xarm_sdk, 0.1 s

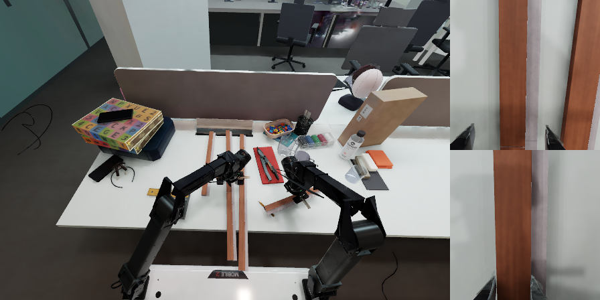R 331 -304 62, 11 -30 -95, -93 -38 2, 24. L 400 -11 57, 29 1 -96, 2 -100 0, 47. Camera -59 14 813, 66 0 -76, 2 -100 2
right.set_servo_cartesian([331.2, -303.7, 61.8, 179.1, -18.7, -67.6])
right.set_gripper_position(232)
left.set_servo_cartesian([400.0, -11.3, 56.5, -179.9, -16.6, 1.1])
left.set_gripper_position(458)

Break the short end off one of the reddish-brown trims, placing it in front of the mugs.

right.set_servo_cartesian([339.8, -330.4, 61.0, 179.2, -18.2, -72.2])
right.set_gripper_position(93)
left.set_servo_cartesian([403.6, -9.5, 57.3, -179.4, -17.4, 1.2])
left.set_gripper_position(468)
